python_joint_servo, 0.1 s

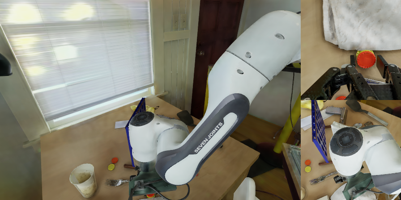R joints 20 43 1 -101 -2 143 80, 611 240 26, -1 0 -100, 84 54 0, 41. Camera 429 522 601, 42 -78 -47, -89 -45 -7
arm.servo_j([0.356, 0.745, 0.014, -1.763, -0.036, 2.494, 1.401])
arm.gripper.move(0.041)

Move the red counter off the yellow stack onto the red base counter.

arm.gripper.move(0.001)
